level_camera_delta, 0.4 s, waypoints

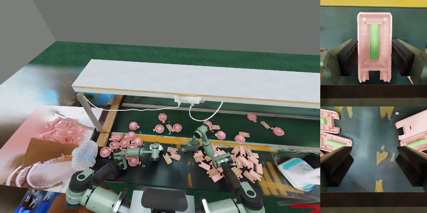R 269 1144 437, -1 100 0, 100 1 -8, 60. L -8 1213 501, 3 94 34, 100 0 -8, 45. Camera 1251, 1 77 64, 100 -2 0

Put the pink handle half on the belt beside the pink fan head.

R500500500500500500501 L472455574501500500491
